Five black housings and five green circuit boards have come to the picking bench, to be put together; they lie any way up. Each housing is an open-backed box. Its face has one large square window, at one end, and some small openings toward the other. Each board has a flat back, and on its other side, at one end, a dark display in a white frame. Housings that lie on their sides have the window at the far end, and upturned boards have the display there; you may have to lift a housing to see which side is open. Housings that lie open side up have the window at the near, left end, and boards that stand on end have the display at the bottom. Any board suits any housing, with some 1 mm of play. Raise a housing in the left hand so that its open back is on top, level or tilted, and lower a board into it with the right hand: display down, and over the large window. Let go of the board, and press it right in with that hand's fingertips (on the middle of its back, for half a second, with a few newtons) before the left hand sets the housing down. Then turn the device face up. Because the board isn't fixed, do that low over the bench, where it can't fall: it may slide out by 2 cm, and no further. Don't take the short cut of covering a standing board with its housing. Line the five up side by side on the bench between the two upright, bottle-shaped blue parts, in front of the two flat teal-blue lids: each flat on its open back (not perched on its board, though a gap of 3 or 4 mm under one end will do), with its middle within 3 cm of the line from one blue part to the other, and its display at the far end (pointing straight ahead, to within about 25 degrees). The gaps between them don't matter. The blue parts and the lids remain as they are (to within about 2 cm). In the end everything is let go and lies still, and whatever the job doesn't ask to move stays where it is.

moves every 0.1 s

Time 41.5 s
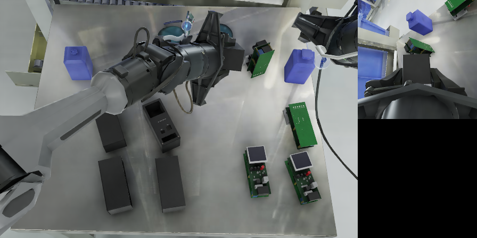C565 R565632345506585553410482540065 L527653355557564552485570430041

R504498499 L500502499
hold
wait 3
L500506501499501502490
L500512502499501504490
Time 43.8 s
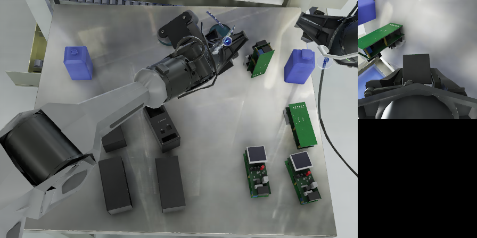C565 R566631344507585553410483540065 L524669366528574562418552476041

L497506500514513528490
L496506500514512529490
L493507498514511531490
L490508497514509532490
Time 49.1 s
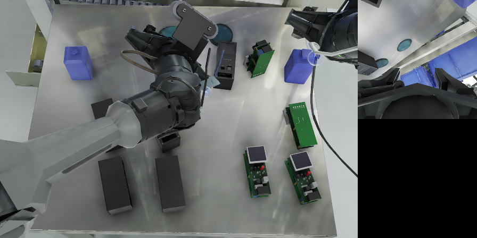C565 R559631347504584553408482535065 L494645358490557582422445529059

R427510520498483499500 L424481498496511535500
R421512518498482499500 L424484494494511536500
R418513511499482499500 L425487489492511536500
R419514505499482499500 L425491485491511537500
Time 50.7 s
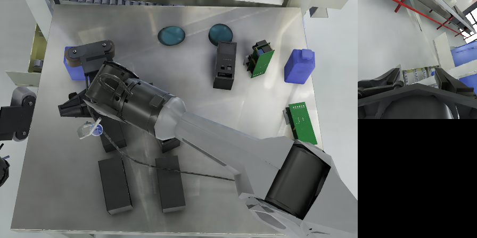C565 R468666335479590537406491468065 L414633325448550569530435570059

R496487495 L505508509497502502500
R498483497501500503500 L505508509498502502500
R499484497 L505508509498502502500
R499484497 L503506507
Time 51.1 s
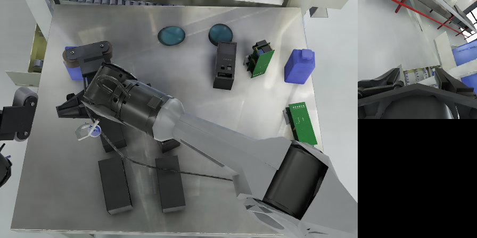C565 R467665335478590538406490468065 L414634326447551568531437571059

R500486496 L503503505
R500488496 L501501502
R500491497
R500495499
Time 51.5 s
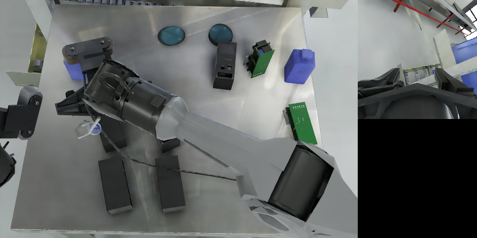C565 R468662335477589538406489468065 L415635327448551569532437571059

hold
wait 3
R498505501
R496509503501499501500
R494519506
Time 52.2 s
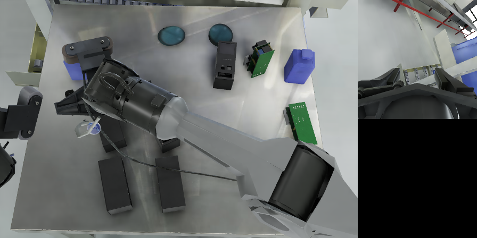C565 R467662335476589538406488468065 L415635327448551569532437571059

R492529509
R493535510
R494538510
R497533510
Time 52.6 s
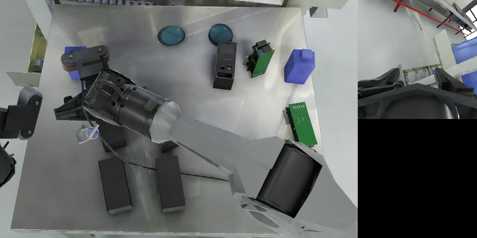C565 R464670336474589538407487467065 L415635327448551569532437571059

R499528510500501498500
R501519509
R502512508
R502506508501501500460
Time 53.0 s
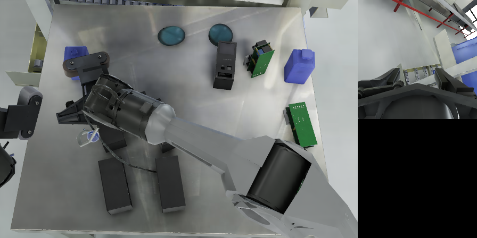C565 R464675337476590537406489467058 L415635327448551569532437571059

R502504508501501500460
R502504507501500500460
R502504507501500500460
R502504506501500500460
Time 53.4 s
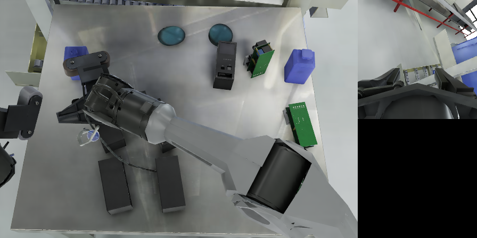C565 R464675337476590537406488467044 L415635327448551569532437571059

R502503506501500500460
R502504505
R502504501
R503497498499500498490
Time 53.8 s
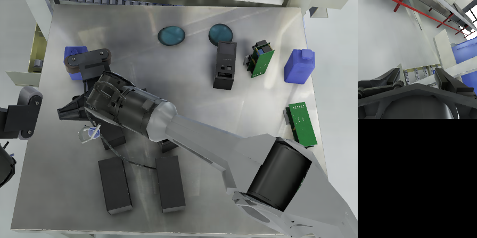C565 R464675339475589538406487468044 L415635327448551569532437571059

R505491496499500497490
R507477494497502499490 L509496502501504499500
R508463491495505502490 L519492504503507498500
R512457488490514510490 L541485507505516497500
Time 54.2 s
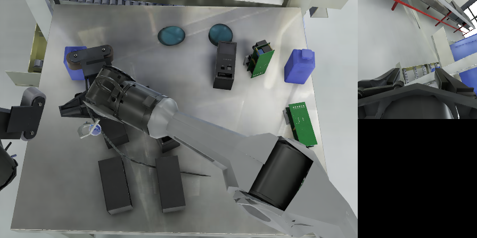C565 R466671338478590536405488471044 L418634327452551571535437569059

R516455485485522517490 L559478508507523495500
R523463483479533522490 L573476503508529494500
R529474480474539524490 L579478498507532494500
R532482478472543525490 L582484489504533495500
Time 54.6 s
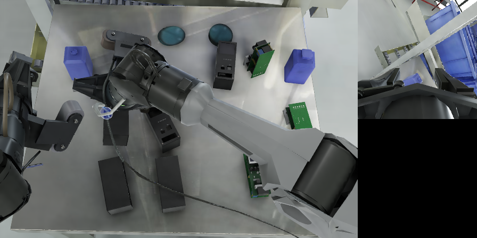C565 R476661335471591528406467511044 L441629328479547586551430551059

R532484477472545525490 L583489483503533497500
R531483476472545524490 L580496474501533499500
R532483475472545524490 L577502468499533501500
R532484474473544523490 L571509462498531504500
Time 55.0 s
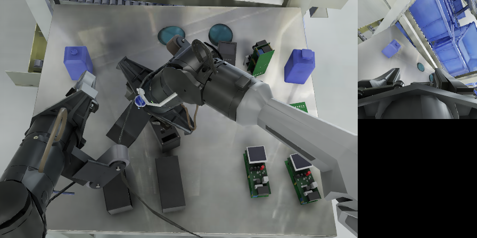C565 R489657329463590522435458563044 L467627319513546588565429527059

R533486474473544523490 L567516458497531506500
R529489476477538519490 L555521458497527508500
R526492478480533516490 L546523461498523510500
R513496485486520511490 L528517474499515507500
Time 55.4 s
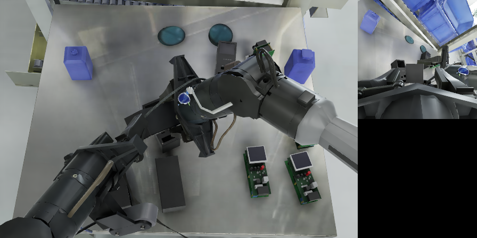C565 R501653323457587523474464590044 L484632307534549580575435508059

R502499490491510507490 L515510486499508504500
R495501493494503504490 L506505495499503502500
R493502494495502503490 L505503497
R493502493495501502490 L504503497
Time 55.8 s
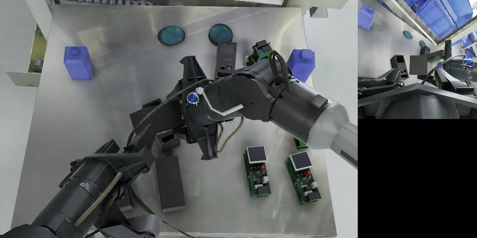C565 R502652322455586523480465592044 L485634305535550579577436506059

R493502493495501502490 L504503497
R494502494496501502490 L504502497
R495503495497500501490 L503501498
R497503496
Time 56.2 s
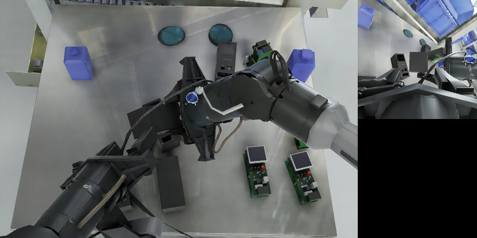C565 R501652321454586522483467593044 L486635304535551578578437506059

R498503498
R499503499
R499503499
hold
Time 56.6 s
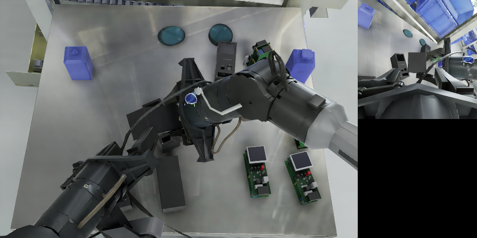C565 R501652321454586521482468593044 L486634304536551578578437505059

hold
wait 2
L501502500504497501500
L502505501507494502500
L503506504506495501500
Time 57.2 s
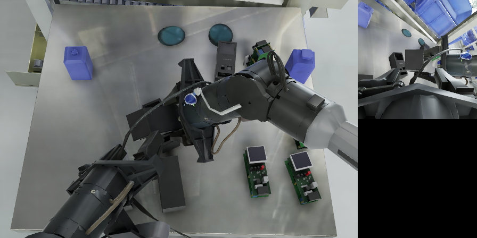C565 R500652321454586520482468593044 L488635303535549580578438504059

L502507509504497501500
L503509515
L505511521502499500500
L505513524
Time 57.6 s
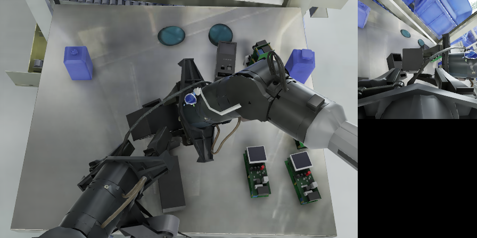C565 R500652321454586520482468593044 L491639307534548581578438504059

L504513525
L501512522500498500500
L498511519
L495506513500497500500
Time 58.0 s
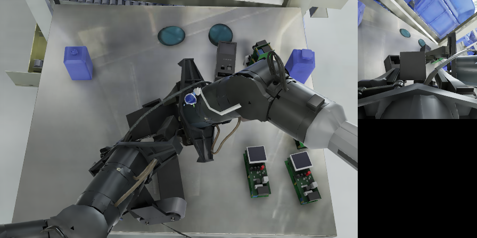C565 R500652321454586520482468593044 L493643313534549580579438504059

L494502508501497500500
L493500504501497500460
L492499504501496499460
L493497503501497499460
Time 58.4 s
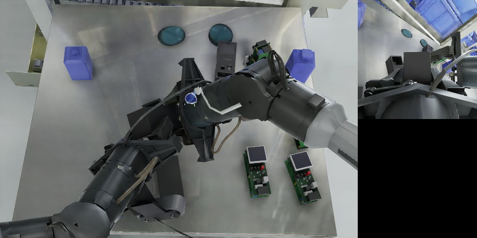C565 R501652321454586521482468593044 L493644314533549581580440504041

L495495503501497498460
L495496503501497498460
L495496503501498498460
L495496502501498498490
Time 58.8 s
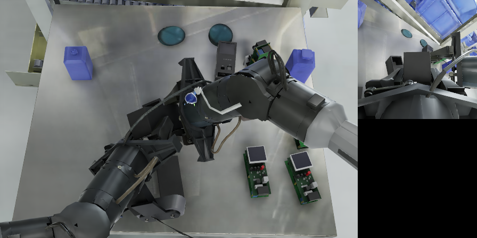C565 R501652321454586521482468593044 L493644314533549581580440504040

L496496502
R500500499500500500514 L497497501
R500500499500500500514 L497497501
R501500499500500500513 L498497501
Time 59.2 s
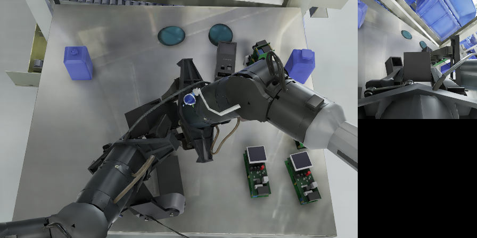C565 R500652321454586521482468593056 L492643314533548581578437505040

R502500501
R502500501
R502500501
hold
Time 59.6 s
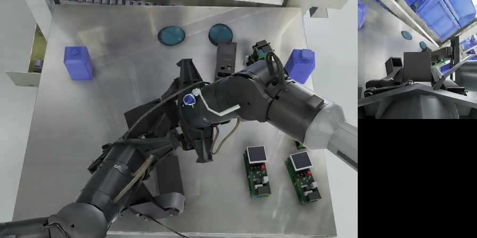C565 R500652321454586520481468593058 L492643315533548582578437505040

R505496498499500499500
R508492496
R515481495500498499500
R521470494501497498500
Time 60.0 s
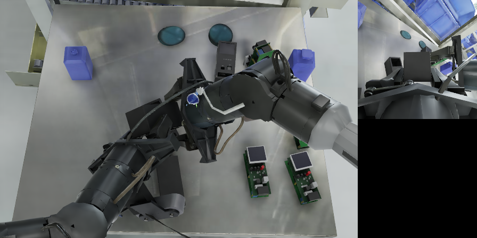C565 R502650320454587520481469593058 L492643314534548581578438504040

R524471506510489497500 L496507499494496495490
R525476518519482495500 L493512498488493490490
R528490534529474490500 L490518496479486478490
R531500544535468487500 L489522492472481468490
